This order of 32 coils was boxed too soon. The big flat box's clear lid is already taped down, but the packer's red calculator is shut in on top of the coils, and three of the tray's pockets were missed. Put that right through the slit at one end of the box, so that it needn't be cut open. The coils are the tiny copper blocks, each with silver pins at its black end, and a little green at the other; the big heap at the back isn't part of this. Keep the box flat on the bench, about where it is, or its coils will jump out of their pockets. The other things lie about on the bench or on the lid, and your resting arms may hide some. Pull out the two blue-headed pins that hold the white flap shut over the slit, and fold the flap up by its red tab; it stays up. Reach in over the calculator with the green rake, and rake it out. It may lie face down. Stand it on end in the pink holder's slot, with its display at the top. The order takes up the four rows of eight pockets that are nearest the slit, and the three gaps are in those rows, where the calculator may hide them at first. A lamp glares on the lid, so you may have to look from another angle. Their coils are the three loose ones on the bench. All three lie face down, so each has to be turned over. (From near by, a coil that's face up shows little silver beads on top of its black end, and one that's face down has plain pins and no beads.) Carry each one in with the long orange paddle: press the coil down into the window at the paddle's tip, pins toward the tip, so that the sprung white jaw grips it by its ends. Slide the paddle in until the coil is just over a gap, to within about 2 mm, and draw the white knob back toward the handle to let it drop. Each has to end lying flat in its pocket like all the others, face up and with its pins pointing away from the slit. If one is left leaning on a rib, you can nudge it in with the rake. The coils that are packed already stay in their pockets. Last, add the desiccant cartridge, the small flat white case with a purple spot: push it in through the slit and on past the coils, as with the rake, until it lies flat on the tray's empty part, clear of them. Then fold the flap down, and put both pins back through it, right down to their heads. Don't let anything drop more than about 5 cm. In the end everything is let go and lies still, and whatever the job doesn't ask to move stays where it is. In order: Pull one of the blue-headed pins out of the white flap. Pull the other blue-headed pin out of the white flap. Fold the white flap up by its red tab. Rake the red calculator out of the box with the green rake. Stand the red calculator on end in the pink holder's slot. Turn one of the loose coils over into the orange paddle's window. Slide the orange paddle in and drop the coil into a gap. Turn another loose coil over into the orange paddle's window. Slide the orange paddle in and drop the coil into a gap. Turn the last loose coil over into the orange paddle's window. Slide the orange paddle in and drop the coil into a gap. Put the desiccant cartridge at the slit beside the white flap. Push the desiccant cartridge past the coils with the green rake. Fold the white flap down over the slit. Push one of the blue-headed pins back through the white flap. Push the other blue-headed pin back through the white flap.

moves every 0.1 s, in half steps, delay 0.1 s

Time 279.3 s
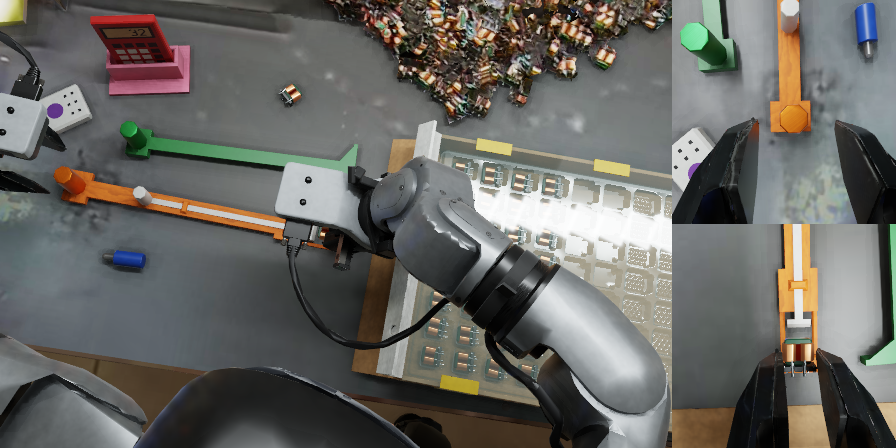C577 R496667288458590506520502598018e542612252 L429661302548587488478498402041e420606268

R502494510 L485496505502498505500
R502494510 L486496504502496505500
R502494510 L486496504502496505500
R502494510 L489494505502496505500
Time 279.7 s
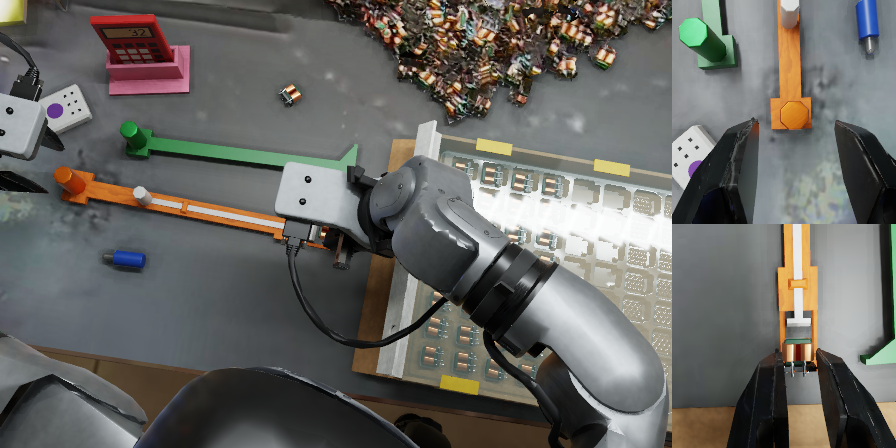C577 R496667288458591506520502598018e541612252 L428661302547587487478498403041e421607268

R502494510 L488494508502496504500
R501496508 L487494506
R502498505 L487494506503496503500e502490504
R502498504 L486496502502496505500
